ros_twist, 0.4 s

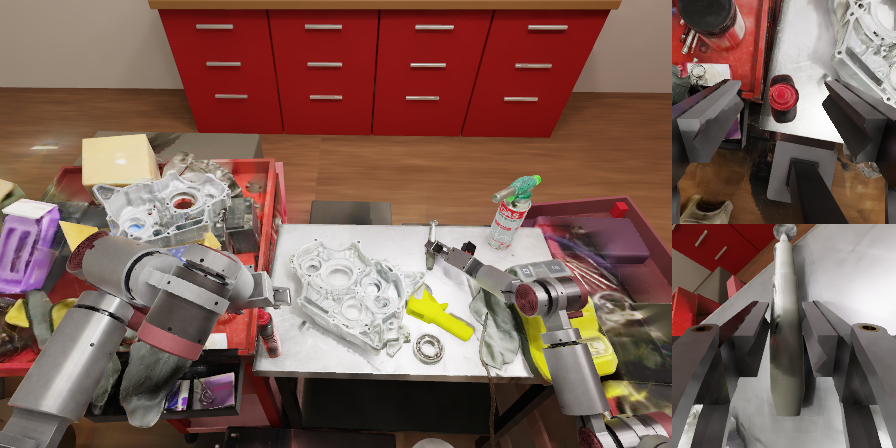R 640 -179 28, 76 30 -57, -15 -78 -61, 24. L 368 219 183, 37 7 -93, 19 -98 1, 58. Camera -7 45 857, 66 4 -75, 4 -100 -1

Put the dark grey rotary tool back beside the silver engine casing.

right_twist: {linear: {x: 0.003, y: 0.000, z: 0.002}, angular: {x: -0.10, y: 0.00, z: 0.00}}
right_gripper: {position: 0.012}
left_twist: {linear: {x: 0.000, y: 0.000, z: 0.000}, angular: {x: 0.00, y: 0.00, z: 0.00}}
left_gripper: {position: 0.060}
